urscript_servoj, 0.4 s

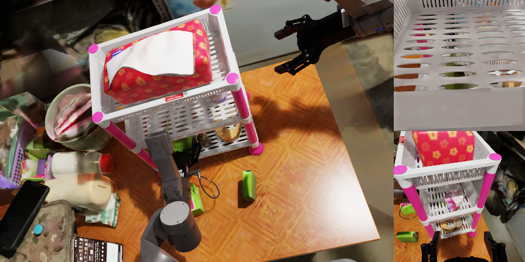R joints 68 43 -63 -66 42 18 63, 565 -111 292, 20 83 -52, 97 -24 -1, 70. L joints -11 27 42 -97 -47 21 43, 527 168 69, 86 0 -50, 0 -100 -1, 69. Camera 164 -37 899, 42 17 -89, -16 -95 -25
servoj([1.1861, 0.7555, -1.0919, -1.1539, 0.7383, 0.3159, 1.0940]) # right
rq_move(2) # right
servoj([-0.1938, 0.4738, 0.7377, -1.6901, -0.8172, 0.3690, 0.7530]) # left
rq_move(3) # left

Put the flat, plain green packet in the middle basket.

rq_move(0) # right
servoj([-0.1675, 0.4830, 0.7484, -1.7499, -0.7949, 0.3689, 0.7951]) # left
rq_move(0) # left
